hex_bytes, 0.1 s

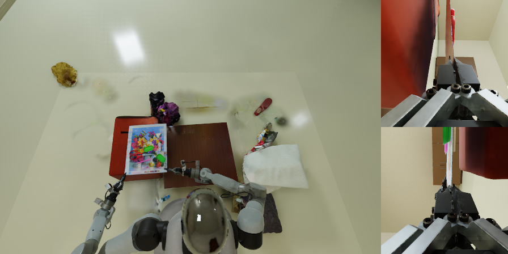R -174 1256 284, -99 0 14, 0 100 1, 2. L -452 1256 252, 39 0 92, 0 -100 0, 2. Camera 1445, 1 90 44, 100 -1 0

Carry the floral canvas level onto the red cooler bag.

83A80E8B77F97E8808FFF8B17EB7FC80480C803FFF
